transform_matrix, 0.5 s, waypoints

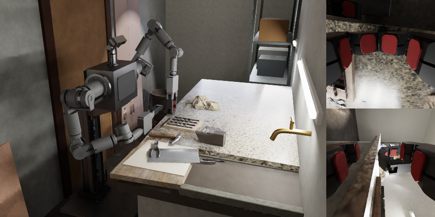R 234 204 12, 7 100 -1, 0 1 100, 106. L 292 285 -10, 2 -15 -99, -4 99 -16, 1. Camera 936 -1679 798, -32 88 -34, 94 34 0
right matrix: -0.997 -0.003 0.073 0.234 0.073 0.005 0.997 0.204 -0.003 1.000 -0.005 0.012; gripper: 0.106
left matrix: -0.999 -0.037 0.022 0.292 -0.040 0.987 -0.155 0.285 -0.016 -0.155 -0.988 -0.010; gripper: 0.001

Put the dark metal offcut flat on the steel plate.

right matrix: -0.997 -0.003 0.073 0.234 0.073 0.006 0.997 0.204 -0.003 1.000 -0.006 0.012
left matrix: -0.999 -0.039 0.020 0.285 -0.042 0.987 -0.153 0.285 -0.014 -0.153 -0.988 -0.010; gripper: 0.000
